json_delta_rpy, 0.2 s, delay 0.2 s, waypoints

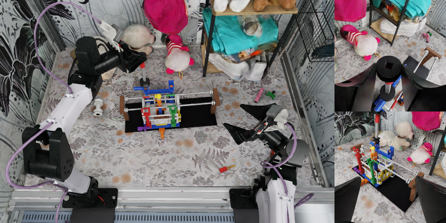R 216 -207 261, 66 73 18, 74 -67 0, 89. L 437 115 305, 62 -77 -13, -75 -63 20, 39. Camera -157 -10 963, 49 3 -87, 1 -100 -3

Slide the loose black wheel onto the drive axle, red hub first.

{"right": {"position": {"x": 0.3, "y": -0.3, "z": 0.2}, "rotation": {"roll": -0.3, "pitch": 0.0, "yaw": 0.5}, "grip": 1.00}, "left": {"position": {"x": 0.4, "y": 0.0, "z": 8.4}, "rotation": {"roll": -0.1, "pitch": -2.0, "yaw": 0.1}, "grip": 0.00}}
